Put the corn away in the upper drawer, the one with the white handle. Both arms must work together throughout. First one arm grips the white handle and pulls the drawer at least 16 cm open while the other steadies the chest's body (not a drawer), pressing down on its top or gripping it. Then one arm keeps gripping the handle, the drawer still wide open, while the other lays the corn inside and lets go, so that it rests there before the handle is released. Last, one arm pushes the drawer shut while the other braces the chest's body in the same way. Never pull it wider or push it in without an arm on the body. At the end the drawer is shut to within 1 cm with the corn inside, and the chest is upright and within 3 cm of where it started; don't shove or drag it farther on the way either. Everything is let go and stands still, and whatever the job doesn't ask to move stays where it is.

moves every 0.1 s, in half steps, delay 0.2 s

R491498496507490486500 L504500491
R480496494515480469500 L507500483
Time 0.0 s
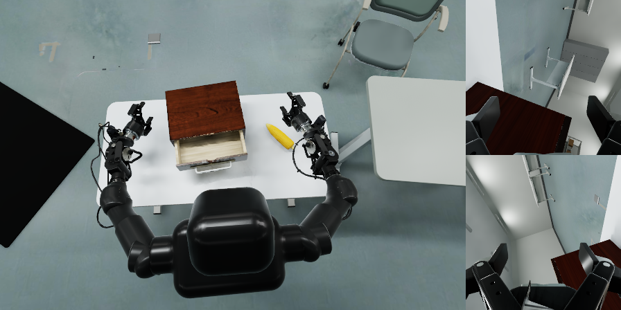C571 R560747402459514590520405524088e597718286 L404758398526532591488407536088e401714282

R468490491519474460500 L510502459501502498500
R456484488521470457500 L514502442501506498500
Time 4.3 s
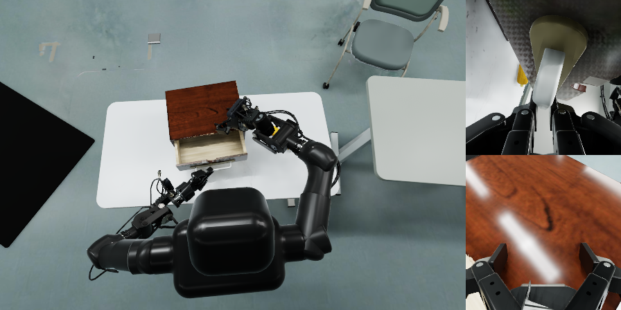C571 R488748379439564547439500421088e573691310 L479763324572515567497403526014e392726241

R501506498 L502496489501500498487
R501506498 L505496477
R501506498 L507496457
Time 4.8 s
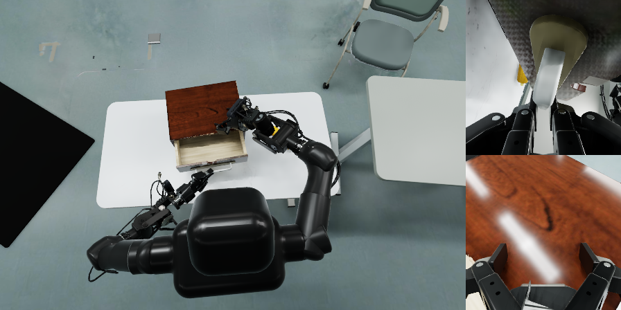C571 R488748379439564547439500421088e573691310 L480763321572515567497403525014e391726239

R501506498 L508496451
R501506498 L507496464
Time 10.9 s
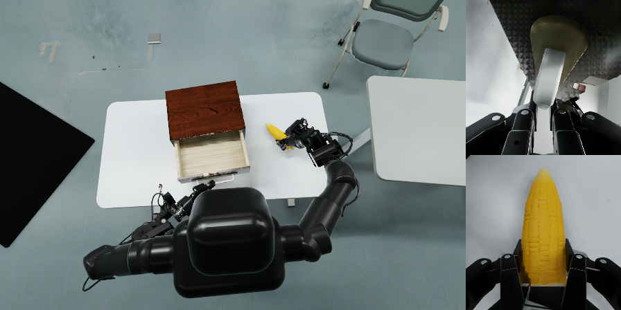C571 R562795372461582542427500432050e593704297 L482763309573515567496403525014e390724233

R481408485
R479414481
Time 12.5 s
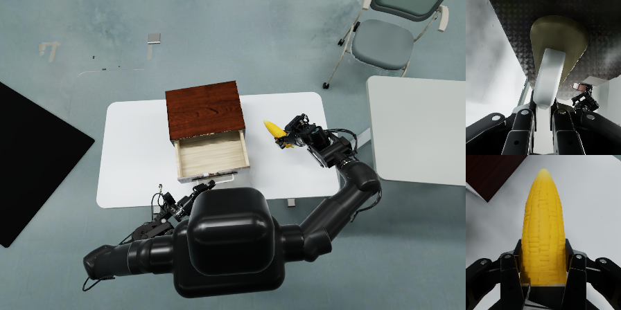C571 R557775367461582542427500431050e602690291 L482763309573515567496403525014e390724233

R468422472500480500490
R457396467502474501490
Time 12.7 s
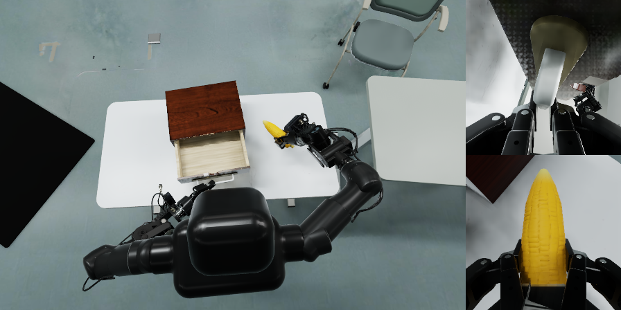C571 R555772366459582540429500429050e603688291 L482763309573515567496403525014e390724233

R453384462503472499490
R454392465503470499490
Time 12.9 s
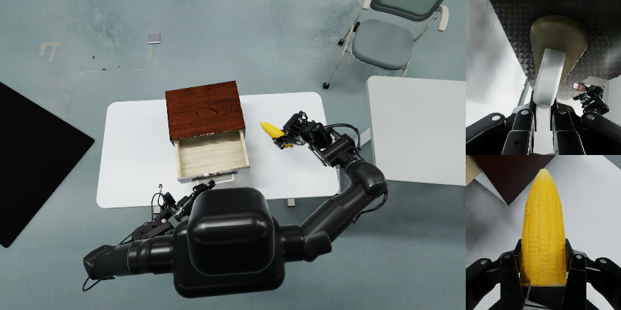C571 R551764362456582536435499424050e604683289 L482763309573515567496403525014e390724233

R457406467504470501490
R434434466503468499490
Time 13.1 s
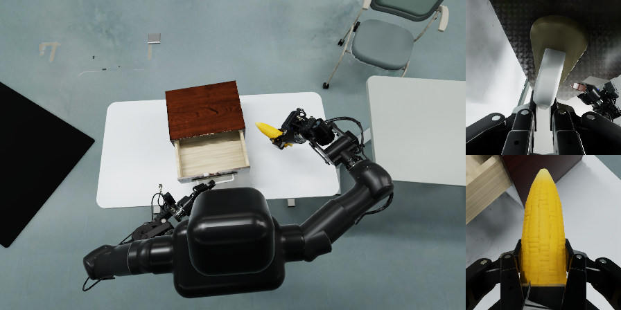C571 R545750357452582530446499416050e605677287 L482763309573515567496403525014e390724233

R407450463502468501490
R377474462500466500490
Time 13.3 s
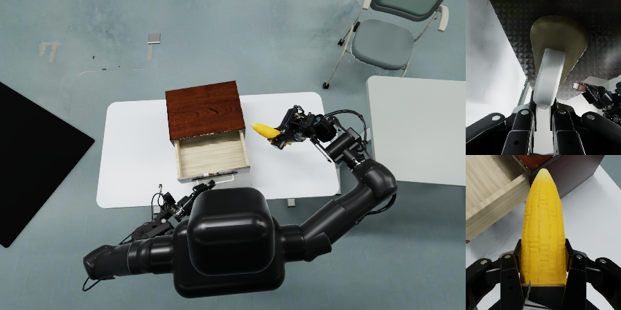C571 R541744354450582527452500412050e604675287 L482763309573515567496403525014e390724233

R362488462500466500490
R353500461500466500490
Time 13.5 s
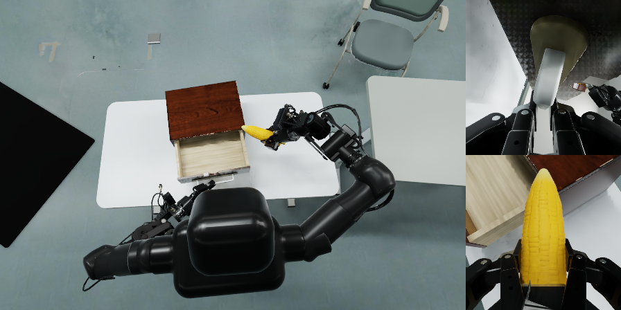C571 R532740351447582522462500407050e601673290 L482763309573515567496403525014e390724233

R355504462500466500490e413492563
R368508468500470500490e408492557
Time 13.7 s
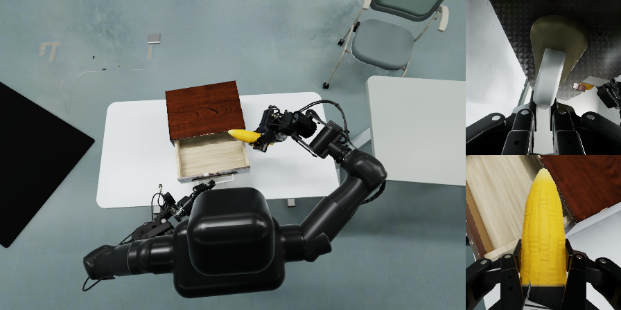C571 R518739348445582515473500404050e596673296 L482763309573515567496403525014e390724233

R379512476501472498490
R402538481500478500490
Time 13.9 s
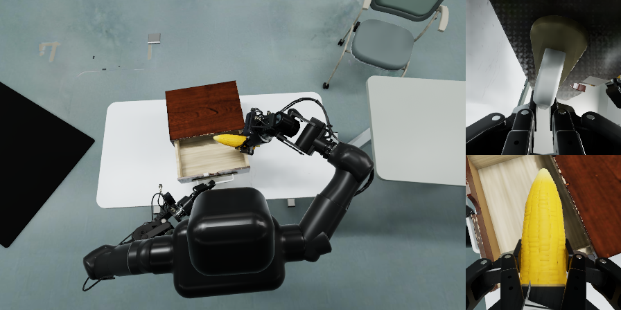C571 R504740344443582509484500401050e587673302 L482763309573515567496403525014e390724233

R420564483500484500490
R453586488498492499490
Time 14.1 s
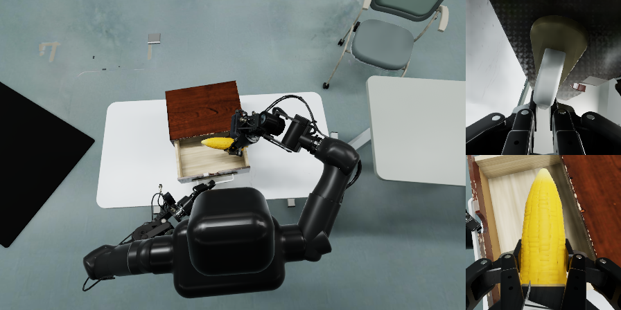C571 R492741342442582505492500400050e579673306 L482763309573515567496403525014e390724233

R472594489
R488582492
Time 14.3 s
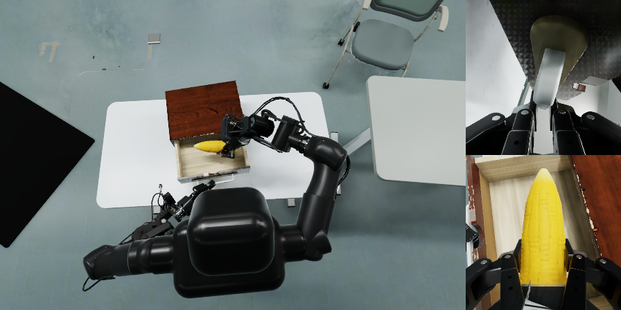C571 R485748341442581502497501400050e573677309 L482763309573515567496403525014e390724233

R494564491
R499540497e486510503
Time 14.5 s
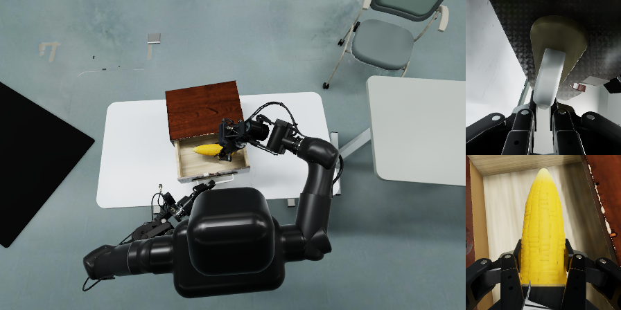C571 R483756341442582502498500400050e570682311 L482763309573515567496403525014e390724233

R501526498e489502502
R501510503
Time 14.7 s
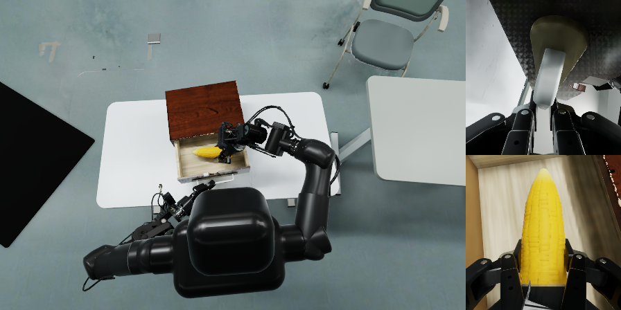C571 R482762340442582501498500400050e569685311 L482763309573515567496403525014e390724233

hold
hold
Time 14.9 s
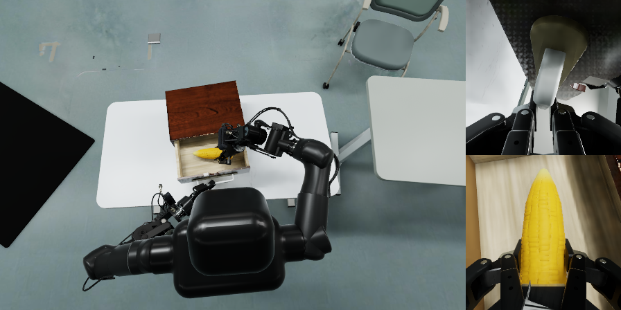C571 R482763340442582501498500400050e568685311 L482763309573515567496403525014e390724233

hold
hold
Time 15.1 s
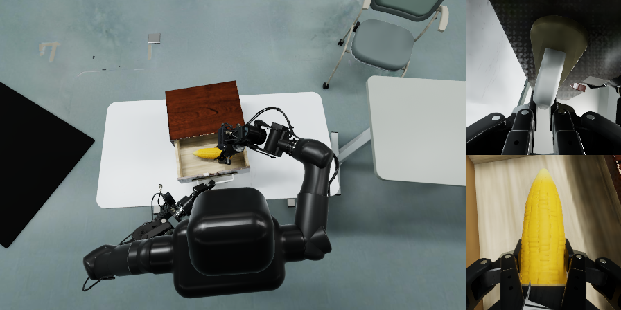C571 R482764340442582501498500400050e568685311 L482763309573515567496403525014e390724233

hold
hold
hold
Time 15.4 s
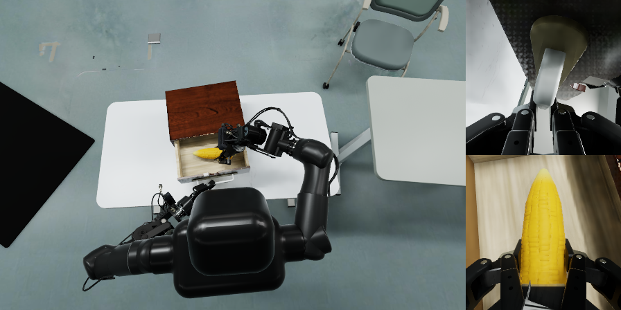C571 R482764340442582501498500400050e568685311 L482763309573515567496403525014e390724233

R500500500500500500515
R500502500500500500515
R500502500500500500513
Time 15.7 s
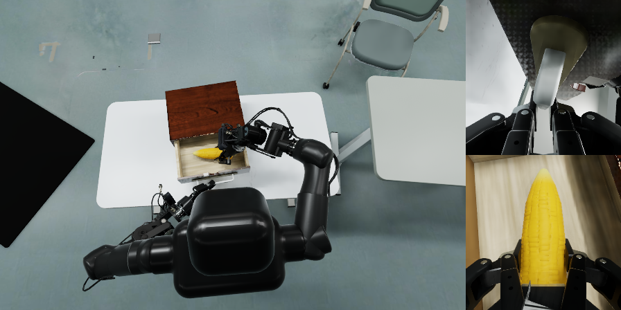C571 R483764340442582501498500400051e568685311 L482763309573515567496403525014e390724233

hold
R504482501
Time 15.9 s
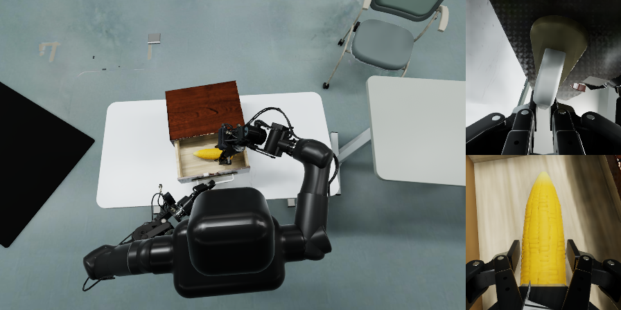C571 R482764340442582501498500400062e568685311 L482763309573515567496403525014e390724233

R507466500
R511432512502504501500
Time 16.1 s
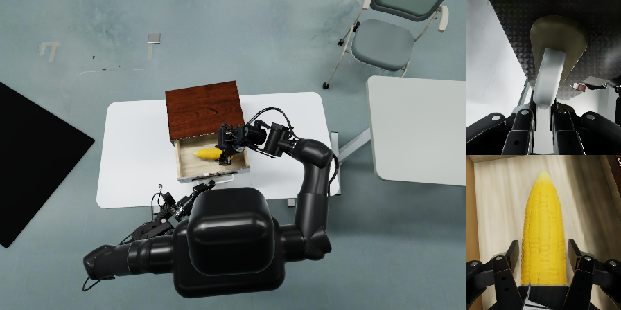C571 R483763340443582501498500400064e568684311 L482763309573515567496403525014e390724233

R515410522502506501500
R517404554505518508513
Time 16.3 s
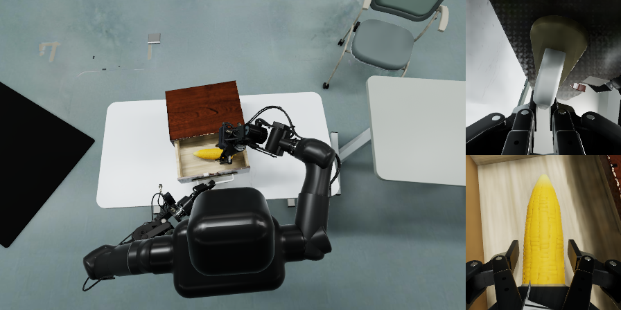C571 R484760341443582501497499400064e569682311 L482763309573515567496403525014e390724233

R518412579506530513513
R518446607506540516520
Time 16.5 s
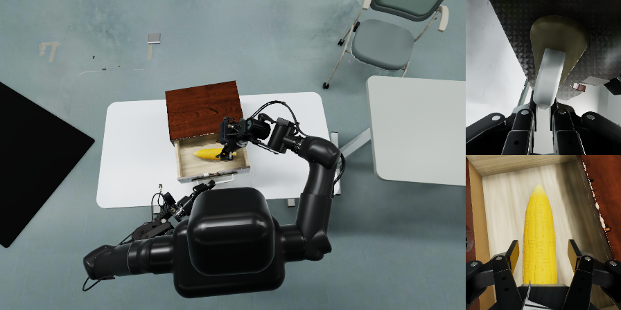C571 R485751343442581503494500400066e571678310 L482763309573515567496403525014e390724233

R513472623508544517513
R508502613505544518508
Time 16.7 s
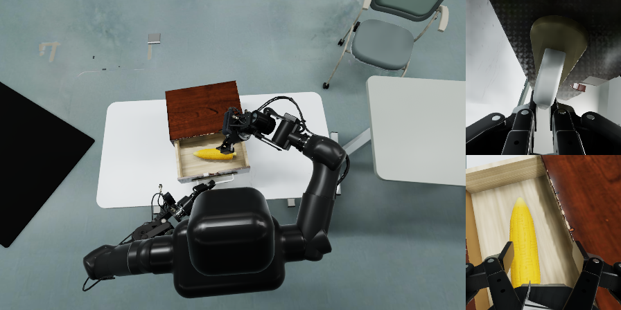C571 R487742355438577515478502402080e573677309 L482763309573515567496403525014e390724233

R502514595505542518500
R501530568503540517500
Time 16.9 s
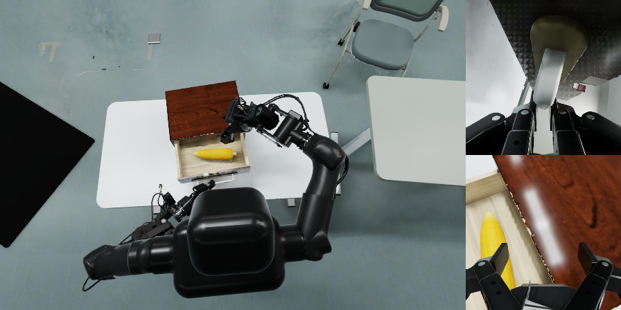C571 R488741365437574525466503406087e573678309 L482763309573515567496403525014e390724233

R501536546503536517500
R500534519501522510500
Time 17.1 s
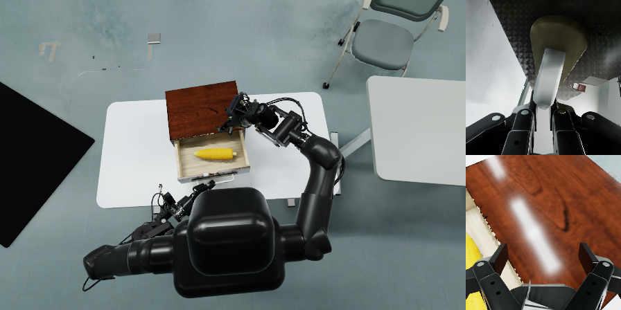C571 R488742375437569536452502412087e572683310 L482763309573515567496403525014e390724233

R498528503499512504500e500514500
R497512498
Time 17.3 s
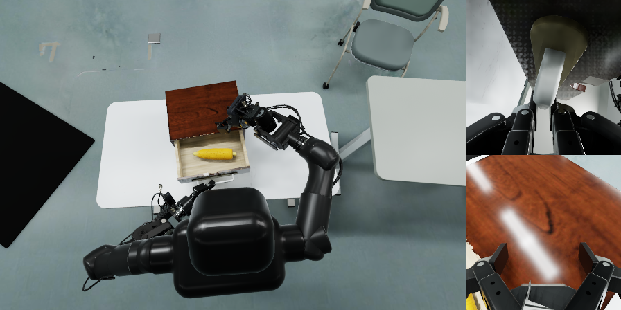C571 R489747379439565545441501419087e573688310 L482763309573515567496403525014e390724233

R498506496
hold
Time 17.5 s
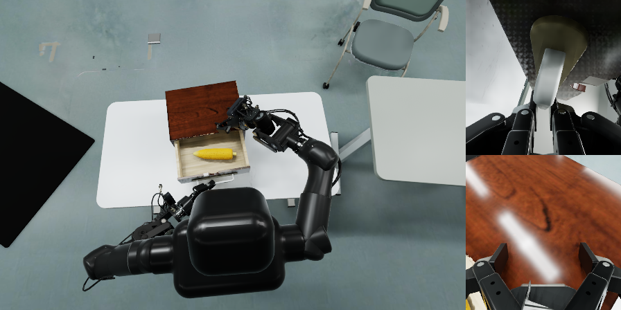C571 R489748380439564547439500421087e573688310 L482763309573515567496403525014e390724233

hold
hold
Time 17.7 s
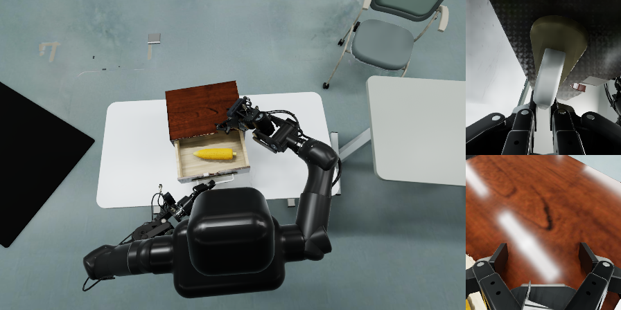C571 R488748379439564547439500421087e572689310 L482763309573515567496403525014e390724233

R498504499
R498508499
R501508498 L498498511
R503508499 L496498524
R503508499 L492498545
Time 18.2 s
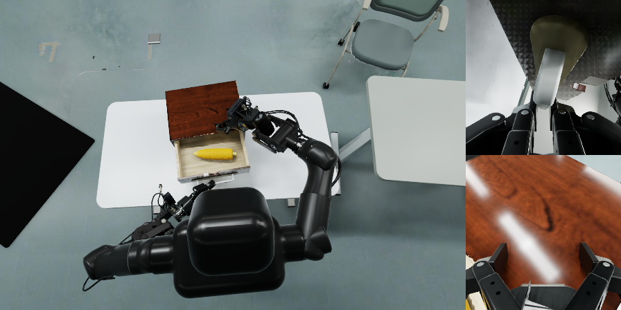C571 R488748379439564547439500421088e572689310 L482763309573515567496403526014e390724233

R504508498 L490498563
R502506497 L488498576
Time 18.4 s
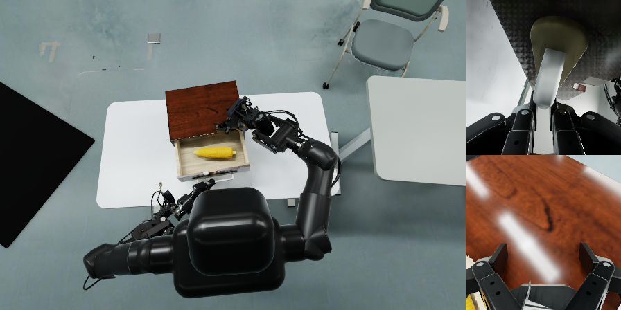C571 R488748380439564547439500421088e572689310 L481763312573515567496404526014e391725235

R502506497 L488498581
R502506497 L487498582
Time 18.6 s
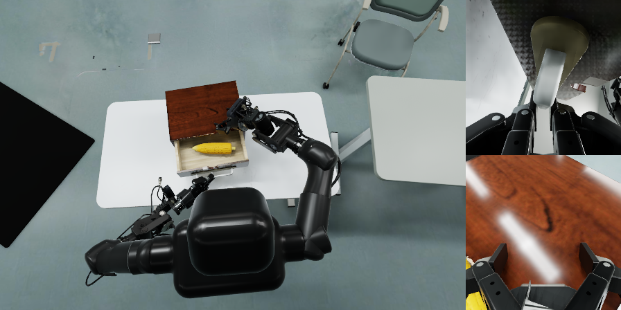C571 R488748380439564547439500421088e572689310 L480763318573515567496404526014e391726238

R502506497 L487498582
R502506497 L487498582
